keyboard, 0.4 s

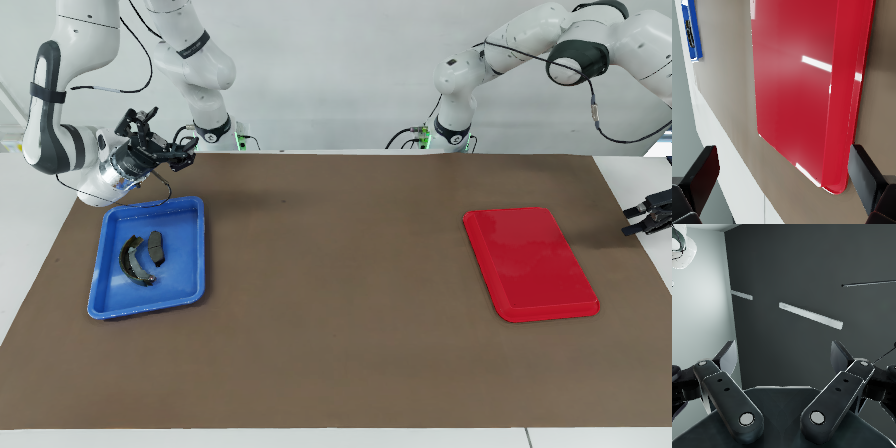R -297 492 597, 79 -62 -1, -62 -79 0, 88. L 704 719 542, -84 54 -8, 53 84 6, 88. Camera 861, 2 80 59, 100 -2 0

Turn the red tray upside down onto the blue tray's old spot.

esc
